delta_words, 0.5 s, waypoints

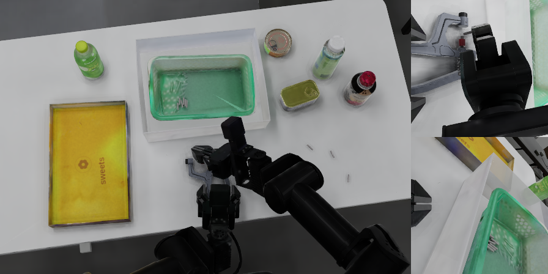R -20 1335 336, -73 57 37, 65 43 63, 3. L 34 1352 240, 2 64 76, 100 0 -2, 68. Camera 1368, 0 96 27, 100 0 0

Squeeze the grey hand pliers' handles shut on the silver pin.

R right 0 tipaway 0 close 3 L left 2 up 4 away 1 ccw 1 close 23
